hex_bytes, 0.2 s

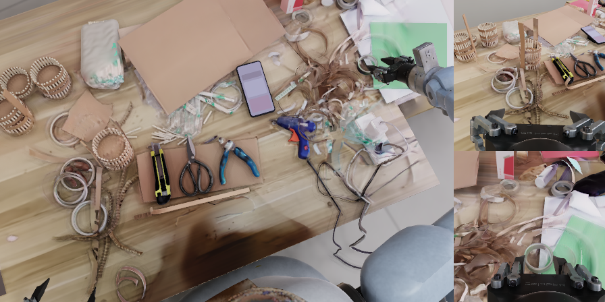R 404 1257 616, -31 76 57, 88 0 47, 44. L -334 1136 36, 14 64 76, 98 -1 -18, 103. Camera 1322, 0 96 28, 100 0 0

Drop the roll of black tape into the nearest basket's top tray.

7FA80180680080080091E800800800800800800004
